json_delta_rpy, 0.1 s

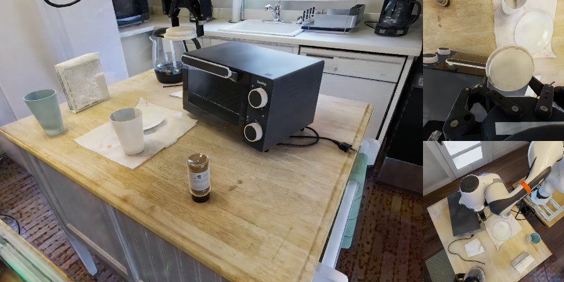R 595 -117 272, 2 0 -100, 15 99 1, 85. Camera 14 -558 405, 70 46 -54, 53 -85 -4

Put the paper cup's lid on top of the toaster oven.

{"arm": {"position": {"x": 21.2, "y": -7.9, "z": -4.0}, "rotation": {"roll": 0.0, "pitch": 0.0, "yaw": -0.9}, "grip": 0.80}}
